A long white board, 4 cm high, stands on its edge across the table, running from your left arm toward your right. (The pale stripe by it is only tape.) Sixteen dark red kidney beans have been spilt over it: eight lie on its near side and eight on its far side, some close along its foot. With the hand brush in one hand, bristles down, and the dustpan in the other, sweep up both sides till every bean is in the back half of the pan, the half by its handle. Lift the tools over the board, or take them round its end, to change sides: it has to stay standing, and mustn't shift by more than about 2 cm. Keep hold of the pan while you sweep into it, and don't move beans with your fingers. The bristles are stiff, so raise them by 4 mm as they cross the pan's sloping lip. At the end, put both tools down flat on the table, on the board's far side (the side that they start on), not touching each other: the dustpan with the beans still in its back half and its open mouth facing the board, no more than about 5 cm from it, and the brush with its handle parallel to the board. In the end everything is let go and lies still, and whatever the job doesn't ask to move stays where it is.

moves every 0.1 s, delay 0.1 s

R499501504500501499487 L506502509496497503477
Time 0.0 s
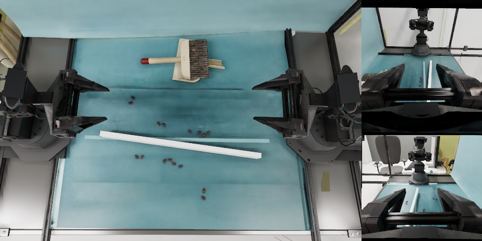C575 R544620293400497503503496600065 L461625294600495501501497400065

R499502508500503499487 L511505519492493506477
R498503514501505498492 L515505526487491508486
R498503518501507497500 L515502526483490508500
R497504521502508496500 L515500525481490508500
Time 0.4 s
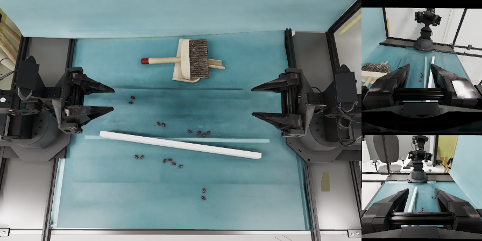C575 R543622295400499506506495600053 L464629299600505507508486401043

R496502522502508495500 L514501524481490507500
R496501523502508495500 L514501525480490507500
R496500523503509495500 L514502525480490507500
R496501523503508495500 L515501525481489506500
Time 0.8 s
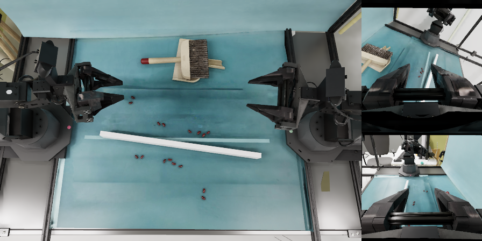C575 R542626302401507514514491599053 L468632306597519516522464409043

R496501522501508495500 L515501524482489506500
R496501523501508495500 L514501524482489506500
R497501523501508495500 L514502524481488505500
R497501523501507495500 L514502525481488505500
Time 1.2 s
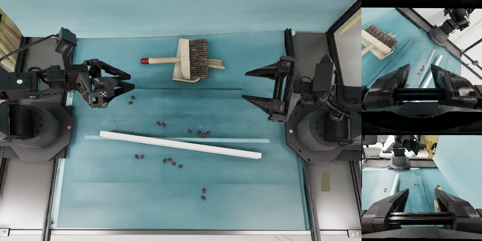C575 R541629309404515522520486597053 L473636313592533522537447424043

R497502523500507494500 L514502525482487505500
R496502524501507494500 L514503525483487505500
R496502523501506494500 L514502524484487505500
R496502523501506494500 L513503525485487505500
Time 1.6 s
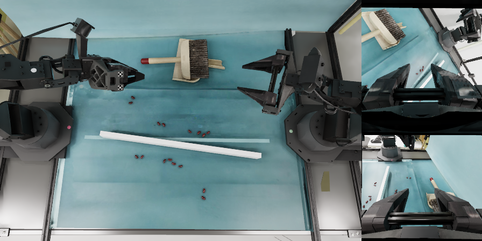C575 R540633315407524529526483595053 L477640320585546526552434446043

R496503523500506493500 L513503525484487504500
R496503524500506493500 L513504525484486504500
R497504524500506493500 L513503525484485504500
R497505524500505493500 L513504524485485504500
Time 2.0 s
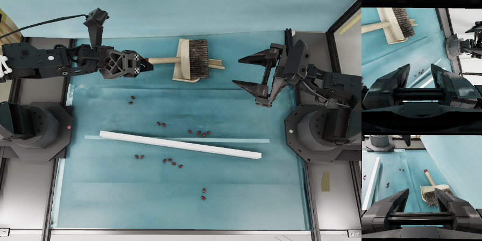C575 R539638322413535534529481594053 L481645328576559527565429471043

R497505524500505493500 L513504524486485504500
R496505524500504494500 L512504524486485503500
R496504524500504494500 L512503524486484503500
R496506524499504493500 L512504524486483503500
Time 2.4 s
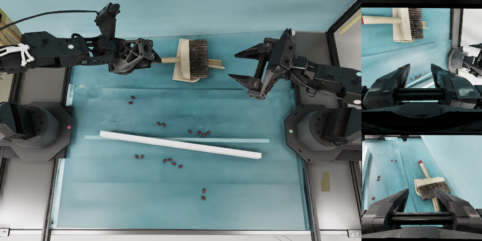C575 R538644329419545538531478593053 L486650334567569527572431498043

R497507524498504493500 L512504524486483503500
R497507524497504494500 L512504524486484503500
R496507524497503494500 L511503524487483503500
R496508524496503494500 L510504523487482502500
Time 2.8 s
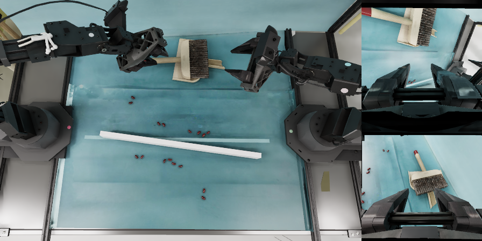C575 R537650336426555538531477592053 L490656341556579525574438526043

R496508524496503494500 L510505522487482502500
R496509525496503494500 L510504522488482503500
R496509524497502494500 L510503521488481503500
R496510524496501495500 L510503520489481503500
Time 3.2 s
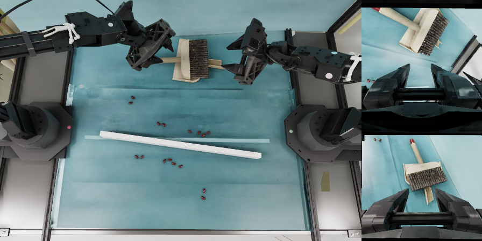C575 R536657343433565536530478593053 L493661346546586522569450552043

R496510523496500495500 L509504521489481503500
R496510523495500496500 L508503520490481503500
R496511522495500496500 L507503520490480503500
R496511522494500496500 L507503518491480503500
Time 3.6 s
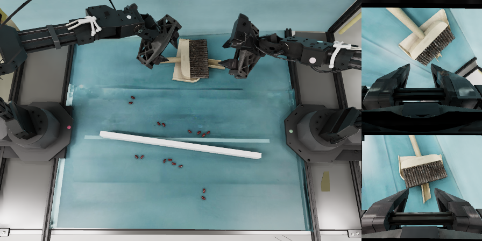C575 R535665349439573531526482595053 L496667351536592517557464574043

R496511521494499497500 L507503518491480503500
R496511520494498497500 L506502517491480503500
R497511519494498498500 L506502516492480504500
R497511517494497499500 L505501516492479504500
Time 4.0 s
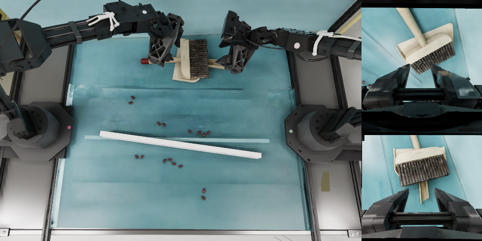C575 R534673355445580522522488597053 L499673356526596512539478589043

R497508515494497500500 L504500514493480504500
R497500512497499501500 L502495511496486502500
R497498509497499501500 L502494510497486502500
R496498508498498502500 L502495510496485502500
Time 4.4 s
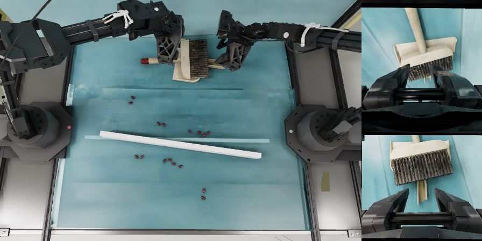C575 R534680358447584514517495598053 L500678358517598507520489597043

R497498508498498502500 L501494509497487502500
R498494508 L500493508498490501500
R498492507 L500492508499491501500
R498491506500501502500 L501493508499491501500
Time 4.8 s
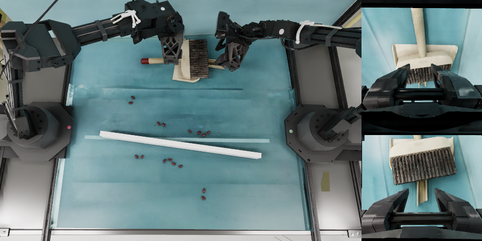C575 R534683358448585509514498599052 L501682359511599504508495600043

R498492506 L500493507499492501500
R497491507 L500492507499492501500
R498490506 L500489506500495499500
R498488506501501503500 L500487506501497498500
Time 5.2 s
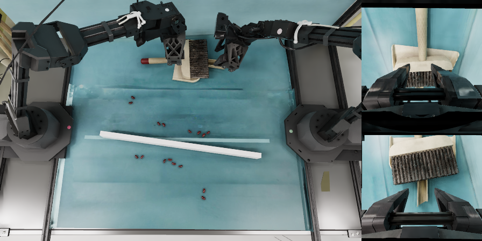C575 R534684358448585508514500599052 L501685359507600502500498600043

R498488507502501503500 L500484507502498498500
R498487507502501503500 L500484506502498498500
R498487507502501503500 L500485506501498498500
R498489505 L500484505501498498500
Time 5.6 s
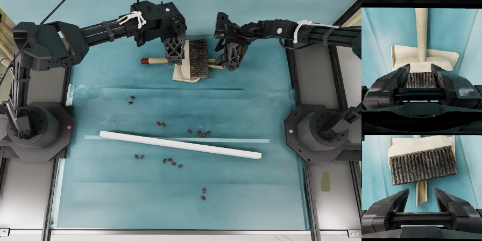C575 R534684359448585508515500599052 L501685360506600502499498600043

R499490504 L501485505502498498500
R498492501 L501488503
R499494501 L501489502
R499497501 L501492501
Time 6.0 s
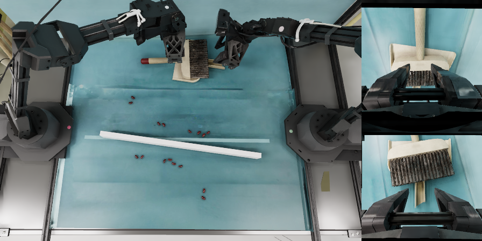C575 R534682360447584509515499599052 L501683361507600502497498600043

L501495501
L500497500
L500499500
hold
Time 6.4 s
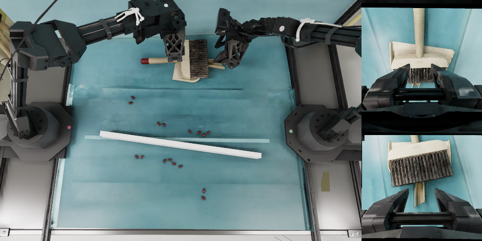C575 R533682360446584509515499599052 L501681361508600503497497600043

hold
hold
R501509497 L497513499498500500500
R502518495499500499500 L495524498497500501500
R503518494 L494523498497500501500
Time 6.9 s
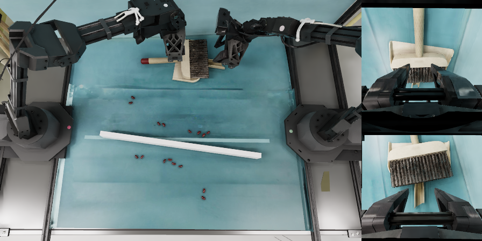C575 R533681360445583510515498599052 L501682361509600503497497600043

R503524492497500498500 L494526498497500502500
R504527492497500498500 L496529498497501502500
R504528493497500498500 L496533497497501503500
R504526493497501497500 L495532496496501504500
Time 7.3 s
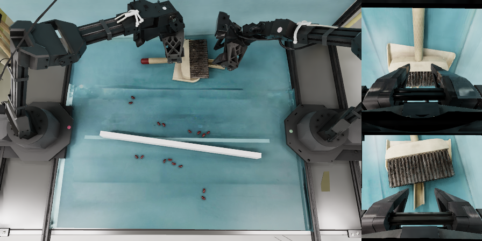C575 R533685360445583511515497599052 L501686362511599503496498600043

R504523493497501497500 L495529496497501504500
R504522493498500498500 L497524497497501503500
R503521492497500498500 L499522497498501503500
R503521492497500498500 L502520496498501503500
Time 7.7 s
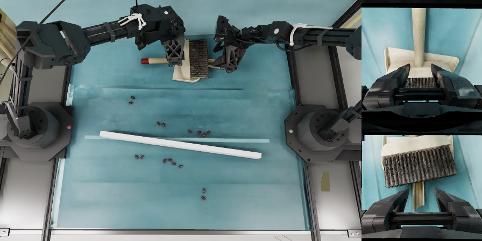C575 R533689360445583511515497599052 L501691362510600501496499600043

R504521492497500497500 L504518498498500503500
R504520492497500497500 L505515498
R504517492497499498500 L503513497
R503514492497499498500 L502511496
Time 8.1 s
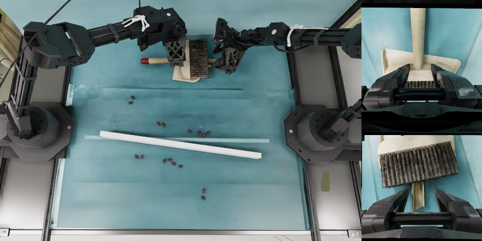C575 R533692361445583511516497599052 L502693362509600501495500600043

R504513491497499498500 L501510495
R504513492497500497500 L500510495
R504512492497500497500 L500510495
R504512493497500497500 L500510495
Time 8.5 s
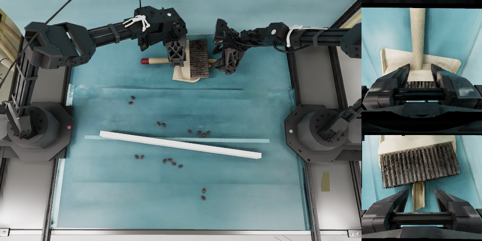C575 R533693360445583511515497599052 L502694362509600500495500600043

R503509493 L500508496
R501506495 L501505497
R500503496 L501502498
R500501498
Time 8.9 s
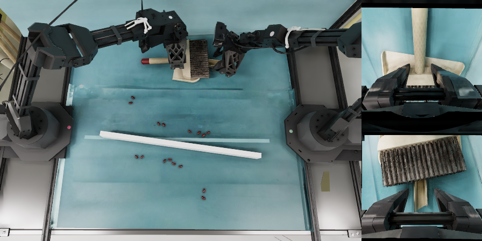C575 R534695359447584509515499599052 L502696361507600499496501600043

hold
hold
hold
R500500500501500501460 L500500500500501499460
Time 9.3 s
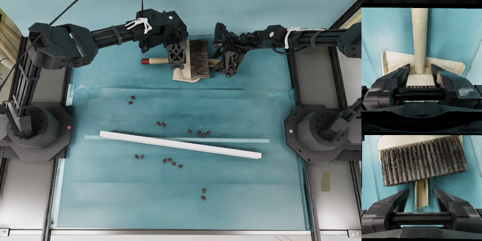C575 R534696358447585509515499599052 L502696361507600499496501600043

R499500500501500501460 L500500500500501499460
R500500500500500500460 L499501500500500500472
R499499500500500500476 L499500500500500500483
R500499501500500500476 L498501500500500500483
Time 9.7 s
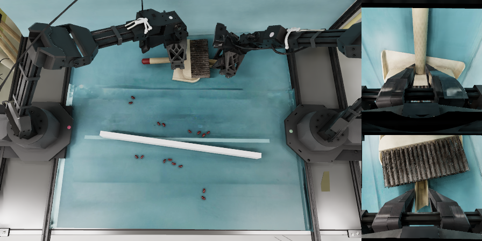C575 R534696358447584509516499599025 L503696361508600499496501600018

R500499501500500500476 L499500500500500500483
hold
hold
hold
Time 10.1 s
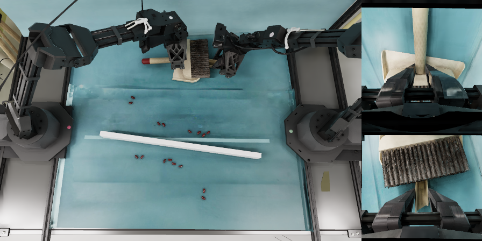C575 R534696358447584509516499599025 L503696361508600499496501600018

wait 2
L493489502501501498490
L487478504502502496490
L483471505505507491490
L481464507508511486490
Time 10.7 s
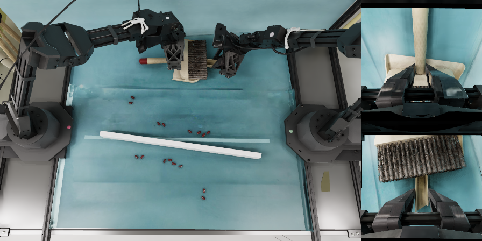C575 R534696358447585509515499599025 L500694360509600500500500600018

L480466505510514485490
L481469501511514485490
L482471497513514486490
L483472493514514486490
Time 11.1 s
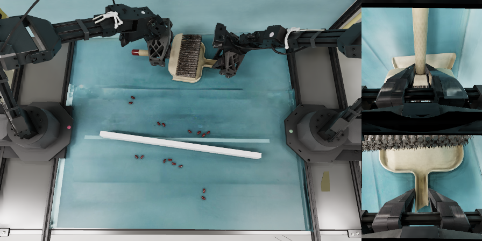C575 R534696358447585509515499599025 L492685360525597507517488598018

L483473491515514487490
L483475488515514488490
L483476486516514489490
L484477484516514489490
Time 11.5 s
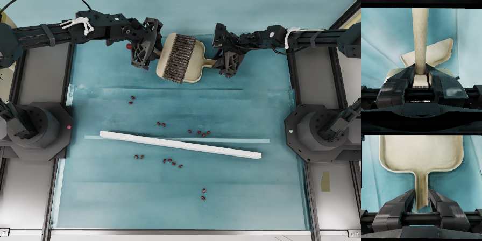C575 R534696358447585509515499599025 L486676355541590517532468589018

L486479481516513490490
L488481478516513490490
L490481476517514491490
L491483474518514491490
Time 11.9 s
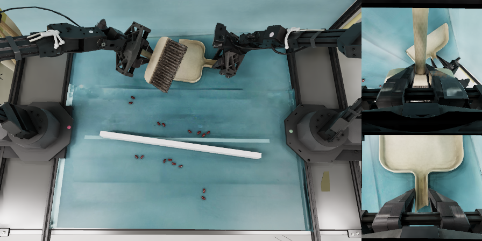C575 R534696358447585509515499599025 L480669348554580525541448575018

R500491496 L492484473518514491490
R500482491 L493486472517514492490
R500474479 L494488474516513493490
R500472469501500500490 L496490476515512493490
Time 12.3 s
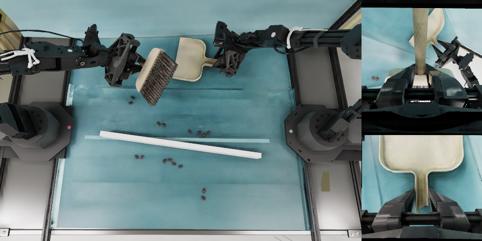C575 R534693357447584509517500599025 L476664338567568531547430554018

R500478468 L498493481512509495490
R502482466 L499493482511508495490
R504484464501501499490 L499494481511509495490
R504484464 L499494481512510496490
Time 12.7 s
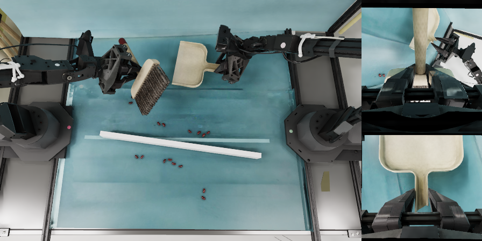C575 R535685347447584510518500598025 L473660331575559532547420537018

R504486461 L500494480512511496490
R506488460501500500490 L500495480513511496490
R506490463 L501496480512511495490
R506492462 L501496479512510495490
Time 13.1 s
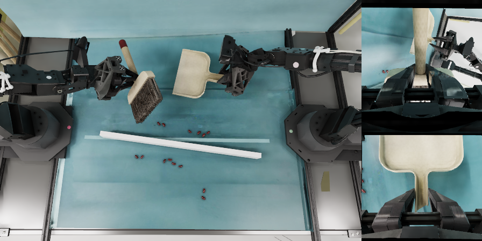C575 R536679334447584511520500598025 L472658323581550530546413520018

R508493461501500499490 L502495478513511495490
R508494462 L503496479512510496490
R508496461 L503497477512510496490
R509496461502499499490 L503497476513511496490
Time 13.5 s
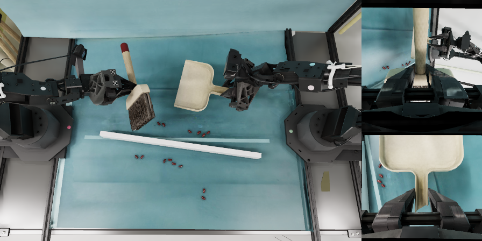C575 R538675321448584511522501597025 L471656315587541526542409502018

R508497465 L503498478512510496490
R509498465502498499490 L504498477513510496490
R510499464502498498490 L504499475514510496490
R509501468502498498490 L504498478512509497490
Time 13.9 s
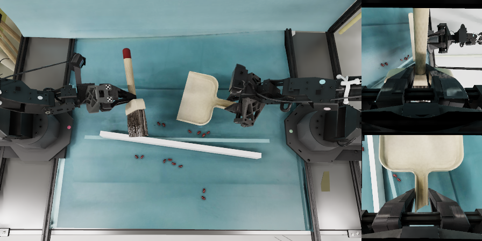C575 R540673308448584512525502597025 L471654307592532521536408483018

R509501466503497498490 L505499477512509497490
R511501464502498499490 L505500477513509497490
R510501465502498499490 L505501477512509497490
R510502464502498499490 L506503477513509497490
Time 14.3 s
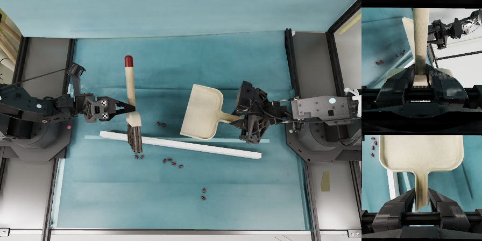C575 R543672296448585512525502597025 L471653299596525514528410466018

R512503464503498498490 L506504477514509497490
R512503465503498498490 L507505477514508498490
R512504464503498499490 L507505476514508498490
R512504463502499499490 L507506475515507498490
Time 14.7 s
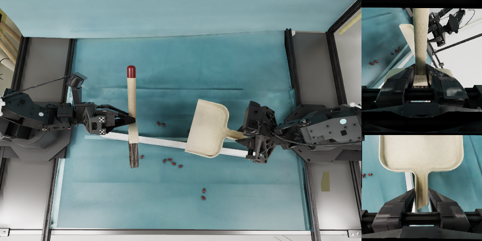C575 R547671283449585512526502596025 L472652291598519508520415451018

R511504464503498499490 L507506477515507498490
R511505464503498499490 L507507477515507497490
R510505462503498499490 L508508478516506497490
R509505464503498499490 L507508479515505497490
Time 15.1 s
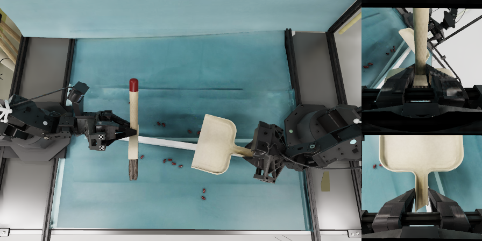C575 R552672270450586513528502596025 L474653284599514502512424436018

R509506463503498500490 L508508478515505498490
R509507462502499500490 L509508478516505497490
R509507464 L509506480516504497490
R510509464502499500490 L511504480516503495490
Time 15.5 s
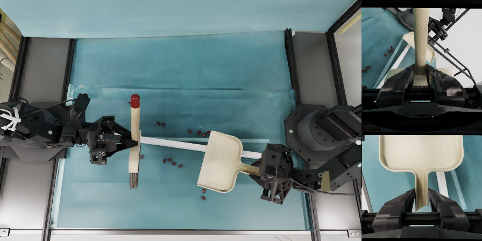C575 R557674257451586513528502596025 L475656277599511499506437422018

R510512464 L511505479516503495490
R510513465503500501490 L511505480515503495490
R511517467 L511506481516502495490
R511522468503500500490 L511508481518502494490
